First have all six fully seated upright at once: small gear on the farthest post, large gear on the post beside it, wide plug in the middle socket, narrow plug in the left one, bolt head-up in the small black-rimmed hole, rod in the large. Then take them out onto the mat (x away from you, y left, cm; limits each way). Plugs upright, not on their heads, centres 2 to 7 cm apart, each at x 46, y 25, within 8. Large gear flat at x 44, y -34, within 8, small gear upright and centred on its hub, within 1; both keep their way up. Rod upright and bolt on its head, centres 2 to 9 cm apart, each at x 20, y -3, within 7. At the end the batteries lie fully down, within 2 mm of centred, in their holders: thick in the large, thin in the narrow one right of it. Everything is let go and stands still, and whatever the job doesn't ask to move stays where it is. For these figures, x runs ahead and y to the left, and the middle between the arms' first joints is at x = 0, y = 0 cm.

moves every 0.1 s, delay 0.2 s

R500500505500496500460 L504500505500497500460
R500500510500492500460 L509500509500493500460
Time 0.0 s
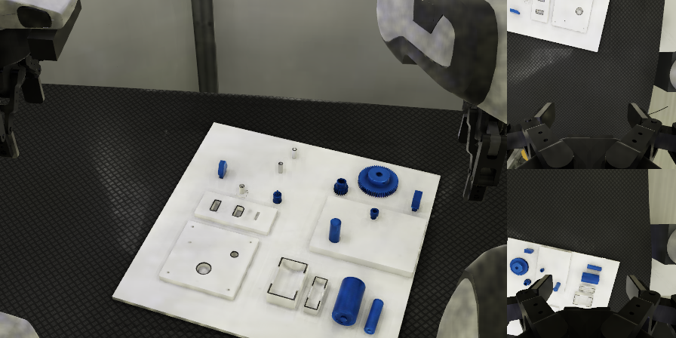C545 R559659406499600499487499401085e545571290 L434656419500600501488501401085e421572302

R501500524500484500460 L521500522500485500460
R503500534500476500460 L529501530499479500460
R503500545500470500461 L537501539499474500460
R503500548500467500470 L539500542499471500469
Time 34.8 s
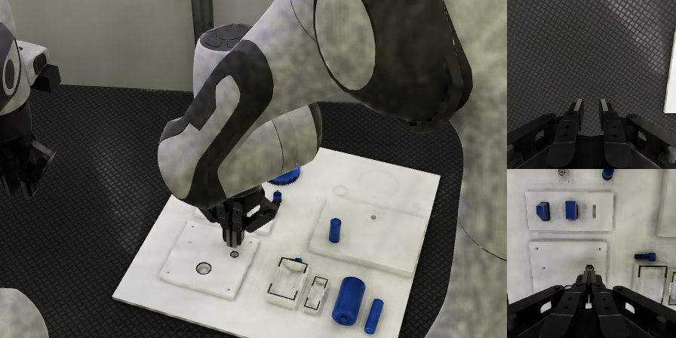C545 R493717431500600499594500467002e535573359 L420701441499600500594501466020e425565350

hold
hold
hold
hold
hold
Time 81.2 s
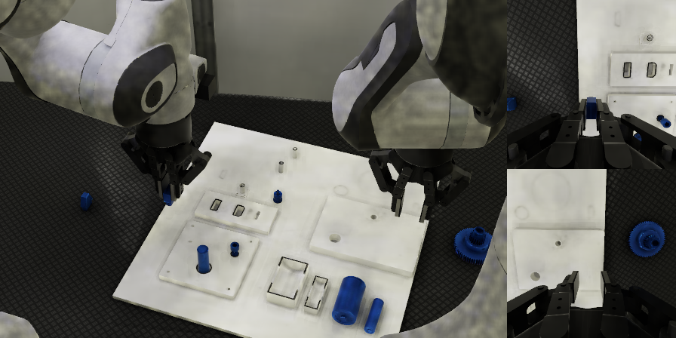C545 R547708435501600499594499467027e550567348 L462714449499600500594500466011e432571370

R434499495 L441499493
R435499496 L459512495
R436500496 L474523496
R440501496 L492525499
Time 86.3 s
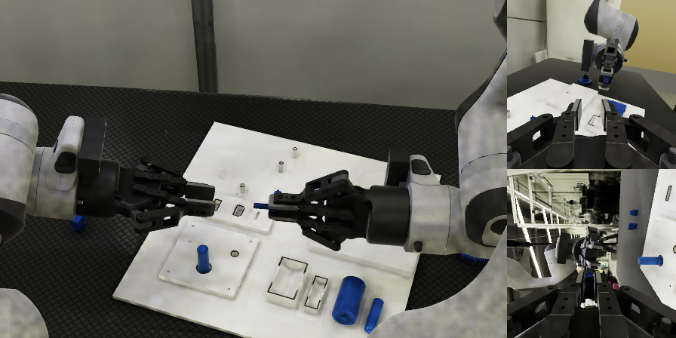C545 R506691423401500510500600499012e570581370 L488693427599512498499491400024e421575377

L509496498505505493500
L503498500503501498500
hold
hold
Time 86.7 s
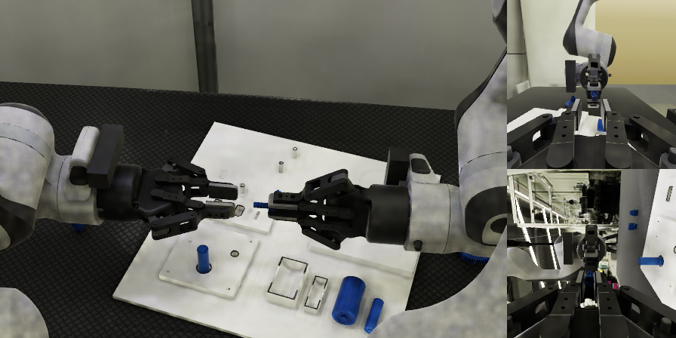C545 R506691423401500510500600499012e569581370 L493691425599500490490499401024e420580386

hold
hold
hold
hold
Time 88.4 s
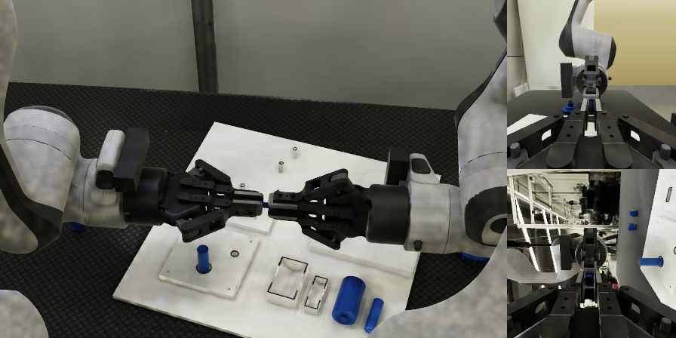C545 R506691423401500511500600499012e569581370 L501691424599500490490500401007e422580386

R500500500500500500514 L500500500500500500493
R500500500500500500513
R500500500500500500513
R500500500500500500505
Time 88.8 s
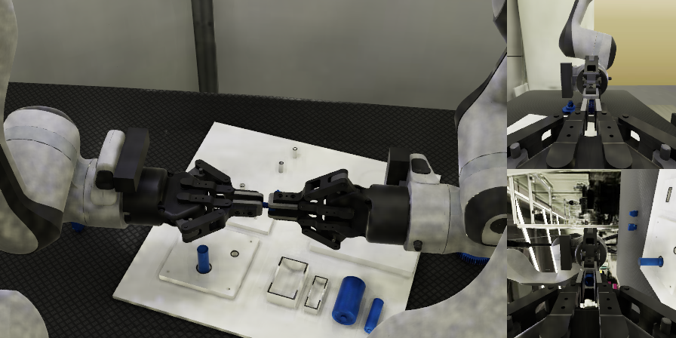C545 R506691423401500510500600500019e569581370 L501691424599500490490500401007e422580386

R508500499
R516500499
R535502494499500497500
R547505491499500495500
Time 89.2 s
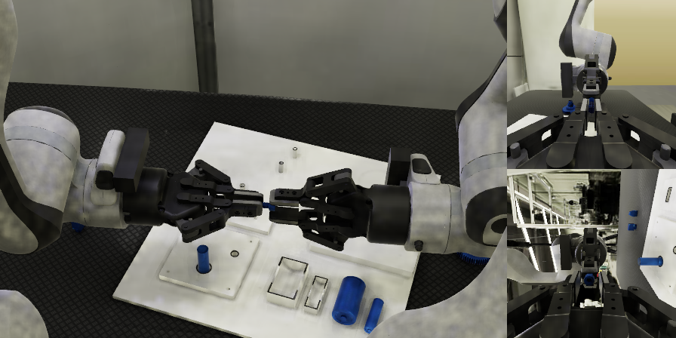C545 R508691423401500511500600500024e570580368 L501691424599500490490500401007e422580386

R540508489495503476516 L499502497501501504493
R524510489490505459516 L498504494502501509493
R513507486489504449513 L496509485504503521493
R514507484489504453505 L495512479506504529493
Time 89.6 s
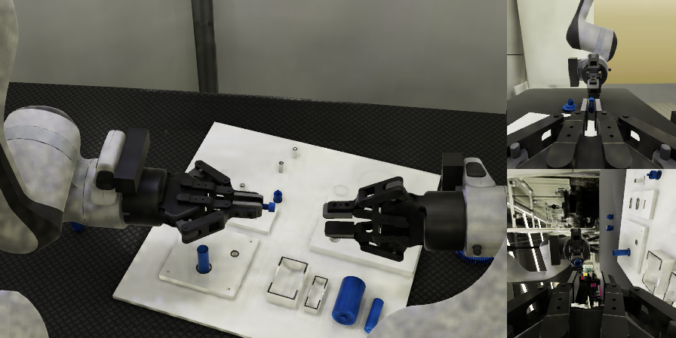C545 R526696420407533514532594491035e565574356 L500693423599506489489501401007e424577381

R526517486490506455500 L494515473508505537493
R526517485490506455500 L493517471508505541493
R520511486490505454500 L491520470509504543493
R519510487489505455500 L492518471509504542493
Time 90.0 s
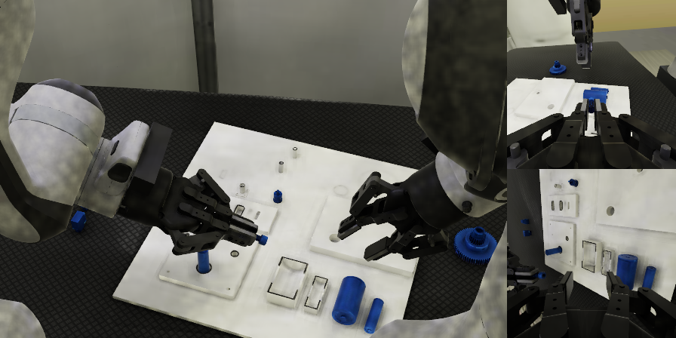C545 R535700413451586510583550475040e543564329 L497699413583554486481505402007e431568359

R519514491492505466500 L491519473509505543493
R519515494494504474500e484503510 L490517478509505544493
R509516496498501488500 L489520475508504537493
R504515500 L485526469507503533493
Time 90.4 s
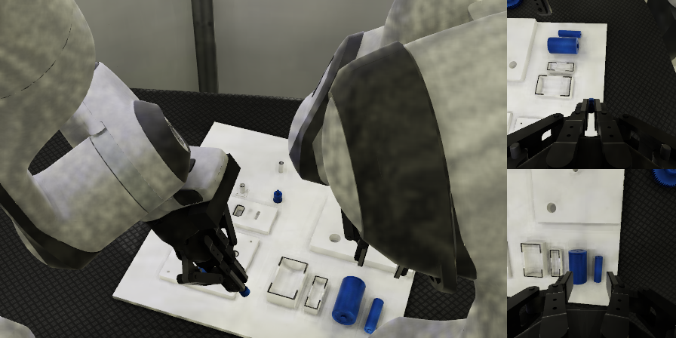C545 R541705408498600500594502467040e535565323 L494707401538592492471503404007e437565338

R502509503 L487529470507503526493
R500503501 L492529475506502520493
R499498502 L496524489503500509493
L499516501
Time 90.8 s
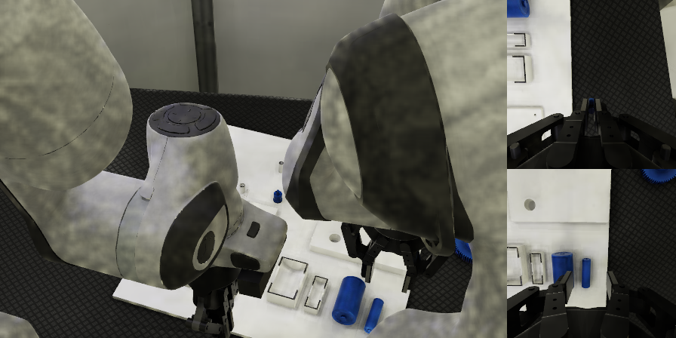C545 R543709408500600500594500467040e535565327 L489717389501600499466499406007e441565338

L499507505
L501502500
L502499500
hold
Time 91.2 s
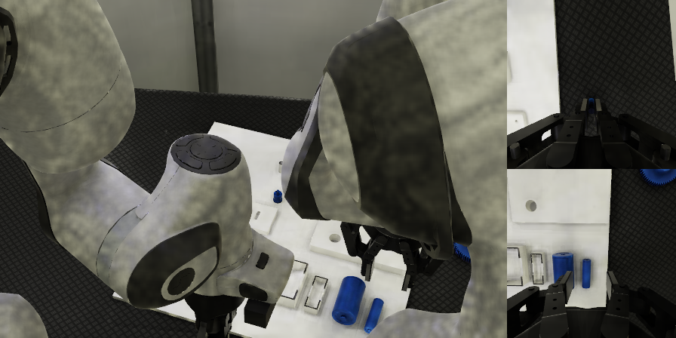C545 R542709408500600500594500467040e535565327 L489721389500600499466499406007e441566347

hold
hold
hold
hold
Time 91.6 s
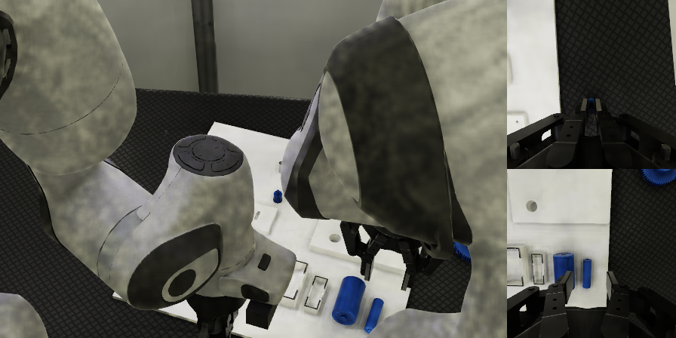C545 R542709408500600500594500467040e535565327 L489721389500600499466500406007e442566347

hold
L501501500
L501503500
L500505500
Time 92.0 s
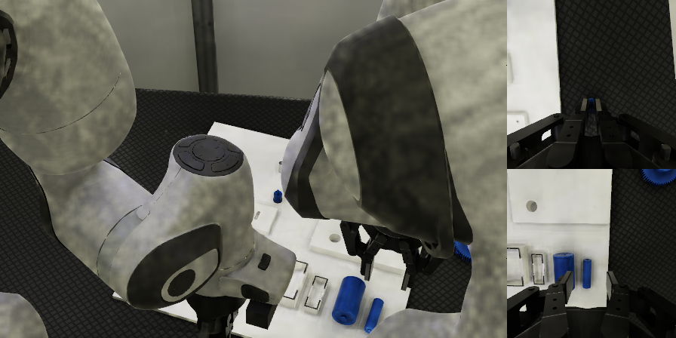C545 R542709408500600500594500467040e535565327 L489721389500600500466500406007e441566348

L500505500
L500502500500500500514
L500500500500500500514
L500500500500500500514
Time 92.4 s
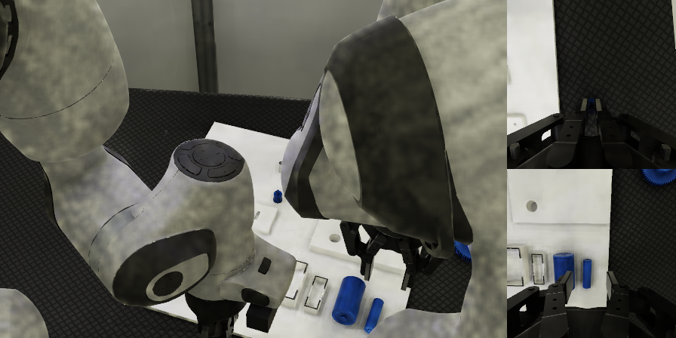C545 R542709408500600500594500467040e535565327 L489723389500600500467500406007e440567352

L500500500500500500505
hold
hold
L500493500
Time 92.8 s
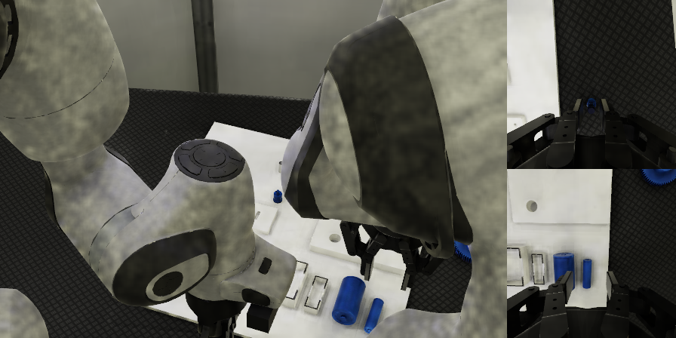C545 R542709408500600500594500467040e535565327 L489723389500600500466500406021e441566348

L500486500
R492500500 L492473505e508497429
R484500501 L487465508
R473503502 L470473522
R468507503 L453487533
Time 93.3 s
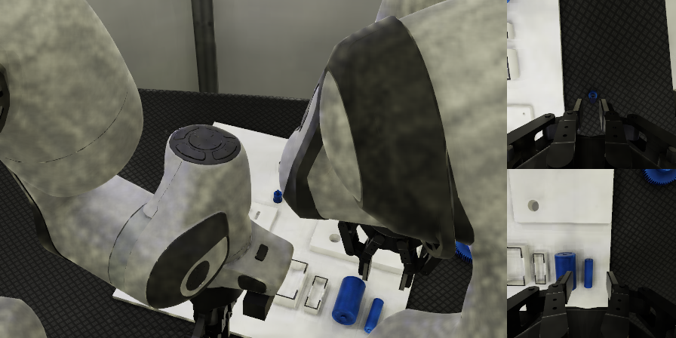C545 R539709409500600500594500467040e535565328 L487714391500600501466501406021e442566335

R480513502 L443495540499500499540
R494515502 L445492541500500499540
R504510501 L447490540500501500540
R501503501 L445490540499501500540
